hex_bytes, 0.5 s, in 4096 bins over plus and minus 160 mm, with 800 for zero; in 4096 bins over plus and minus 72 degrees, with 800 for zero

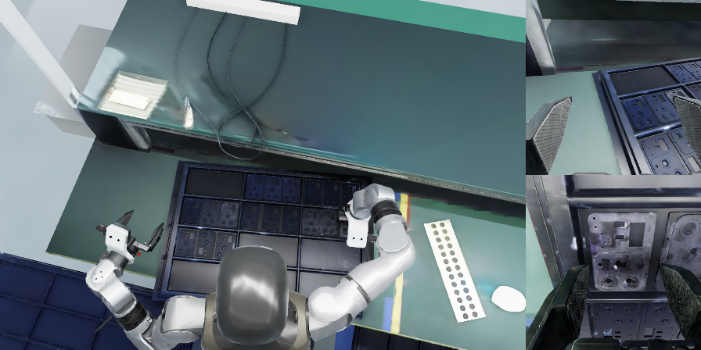R 252 1045 285, 0 100 0, -100 0 10, 55. L -284 919 257, 38 27 88, 92 -6 -38, 82. Camera 1079, 1 93 38, 100 -1 0

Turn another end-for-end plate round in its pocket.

8017FE815800800800561800800800800800800000
